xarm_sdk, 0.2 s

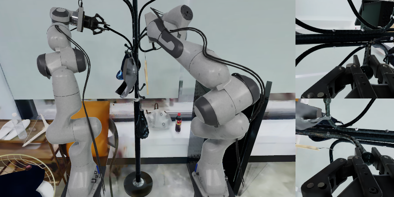R 404 -19 1529, 81 48 -34, 31 16 94, 23. L 567 243 1537, 6 -96 -27, -5 27 -96, 24. Camera -749 -8 1703, 88 0 -47, -1 -100 -1
right.set_servo_cartesian([404.2, -19.2, 1528.9, 110.1, -1.0, 120.2])
right.set_gripper_position(223)
left.set_servo_cartesian([566.5, 243.2, 1536.9, -105.6, -2.0, -175.7])
left.set_gripper_position(236)

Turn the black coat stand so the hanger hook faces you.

right.set_servo_cartesian([386.6, 3.4, 1524.8, 110.0, -0.9, 120.0])
right.set_gripper_position(0)
left.set_servo_cartesian([537.9, 267.0, 1528.1, -106.8, -0.7, -177.2])
left.set_gripper_position(0)
